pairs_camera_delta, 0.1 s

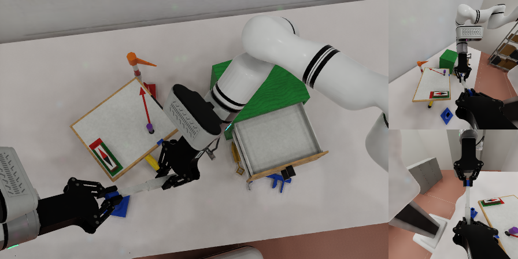R -53 92 732, -51 67 53, -56 -73 38, 15. L -134 109 647, 66 -11 74, 56 74 -38, 12. Camera 935, 0 -26 -97

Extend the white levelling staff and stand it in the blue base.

R: position x=+4 y=+0 z=+4 rotation rx=+0.3 ry=+0.6 rz=-0.3 grip=-15 | L: position x=+0 y=+0 z=+0 grip=-12
